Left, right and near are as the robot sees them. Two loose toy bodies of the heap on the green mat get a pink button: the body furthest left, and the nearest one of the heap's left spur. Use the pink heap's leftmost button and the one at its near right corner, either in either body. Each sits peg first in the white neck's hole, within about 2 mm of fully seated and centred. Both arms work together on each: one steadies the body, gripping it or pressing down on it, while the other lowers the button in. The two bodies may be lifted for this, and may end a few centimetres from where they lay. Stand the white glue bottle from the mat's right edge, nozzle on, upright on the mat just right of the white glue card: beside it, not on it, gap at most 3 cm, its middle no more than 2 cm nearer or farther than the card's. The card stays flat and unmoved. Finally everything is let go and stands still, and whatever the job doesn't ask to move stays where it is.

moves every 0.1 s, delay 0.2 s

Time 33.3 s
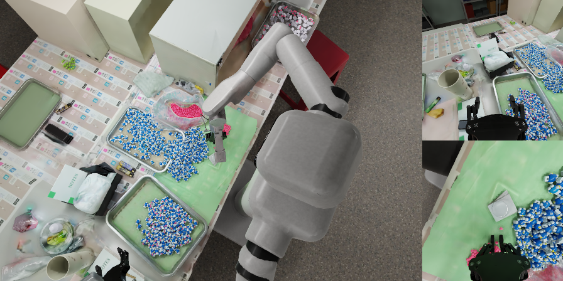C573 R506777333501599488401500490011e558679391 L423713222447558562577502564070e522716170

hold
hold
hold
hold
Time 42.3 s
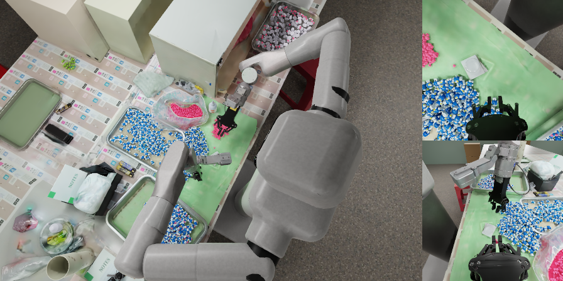C573 R509753333455542421413500550006e601677393 L489771299517599503515501401015e456675227

L500512499e500499506
L500511499e500498506
L498506499
L499502500
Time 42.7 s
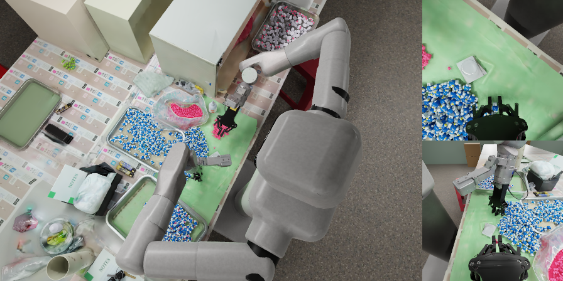C573 R509753333455542421413500550006e601677393 L490776299517598503514500401014e457676229

L499502499
L499502499
L499502499
L499502499
L499502499
L499502499
L499502499
L499502499
L499502499
L499502499
L499502499
L498502499
L497502499
L497502499
L498502499
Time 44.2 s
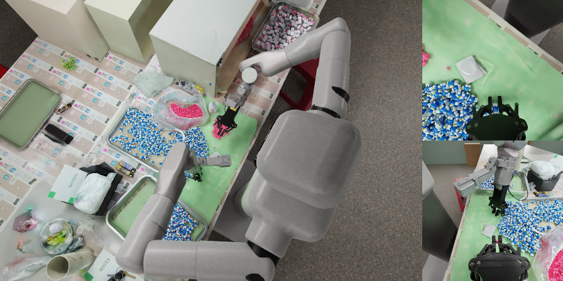C573 R509753333455542421413500550006e601677393 L490776299517598503514501401014e457676230

L498502499
L498502499
L498502499
L498502499
L498502499
L498502499
L498502499
L498502499
L498502499
L498502499
L498502499
L498502499499500500495
L498502499499500500495
L499501499500500500493
L500501499500500500495
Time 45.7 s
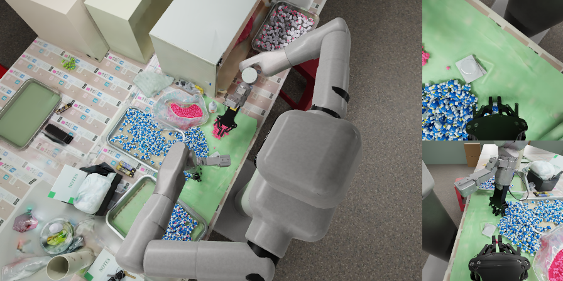C573 R509753333455542421413500550006e601677393 L489776299517598502514500401009e457676230

L500501499500500500495
L500501499500500500495
L500501499500500500495
L500501499500500500504
L500501499
L500501499
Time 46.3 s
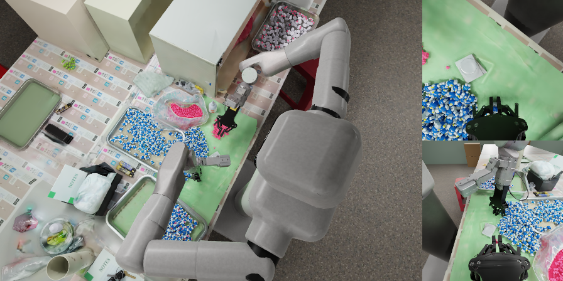C573 R509753333455542421413500550006e601677393 L489776299517598502514500401008e457676230

L500501499
L504500500
L508499500
L513499500
L517498500500501498500
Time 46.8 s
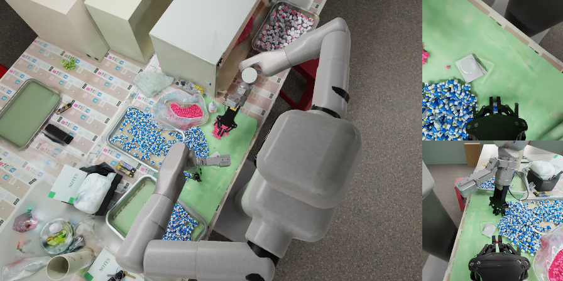C573 R509753333455542421413500550006e601677393 L490776299517599503515500401009e457676230

L517498499501501496500
L516497500501500496500
L510498500500500498518
L505498501500500499518
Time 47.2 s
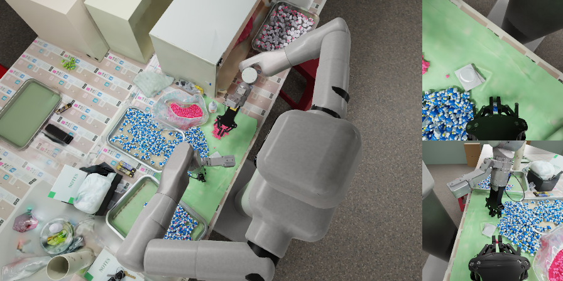C573 R509753333455542421413500550006e601677393 L495776298520598503514500401009e457676230

L503499501500500499513
L503500499
L502500499
L502500499
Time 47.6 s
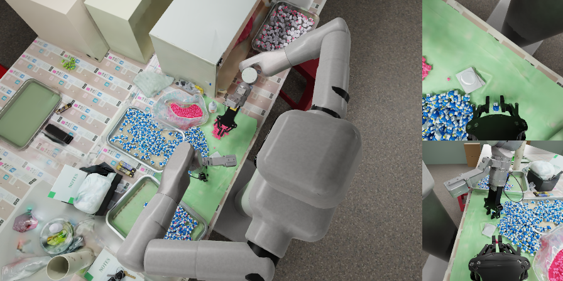C573 R509753333455542421413500550006e601677393 L496775299520598503514500401025e457677230

L502500499
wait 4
L496499499501501499500
L492499499
L487499499500500500500
L486499500
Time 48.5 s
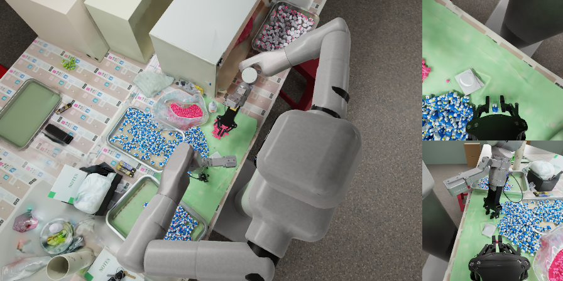C573 R509753333455542421413500550006e601677393 L496775298523597503513500401025e457677229

L485499500
L486500500
L490500501
L493499501
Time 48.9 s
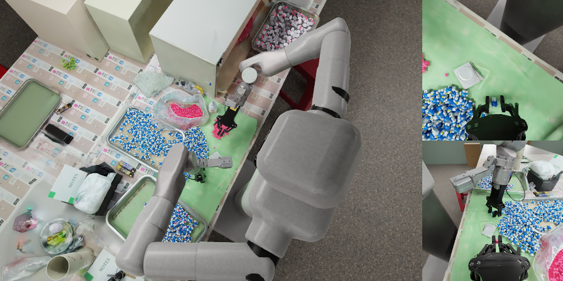C573 R509753333455542421413500550006e601677393 L492775297523597502512500401025e457676228

L494499501
L495500501
L496500501
L496499501
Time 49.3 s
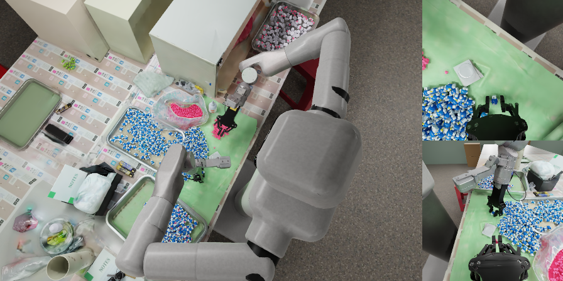C573 R509753333455542421413500550006e601677393 L492775297523597502513500401025e457676228

L496499501
L498500500
hold
hold
hold
